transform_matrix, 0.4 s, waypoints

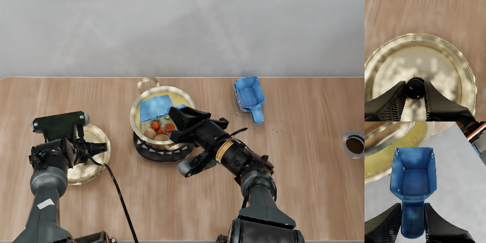R 290 -29 178, 70 68 -21, -47 67 57, 25. L 239 220 78, 46 9 -88, 20 -98 0, 22. Camera -120 -42 976, 44 1 -90, 1 -100 0
right matrix: -0.533 -0.475 0.700 0.290 0.300 0.668 0.681 -0.029 -0.791 0.573 -0.214 0.178; gripper: 0.025
left matrix: 0.868 0.197 0.456 0.239 0.173 -0.980 0.095 0.220 0.466 -0.003 -0.885 0.078; gripper: 0.022

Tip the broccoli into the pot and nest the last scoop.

right matrix: -0.497 -0.590 0.637 0.282 0.220 0.624 0.750 -0.025 -0.839 0.513 -0.181 0.178; gripper: 0.000
left matrix: 0.873 0.184 0.452 0.239 0.160 -0.983 0.090 0.220 0.461 -0.006 -0.887 0.078; gripper: 0.000
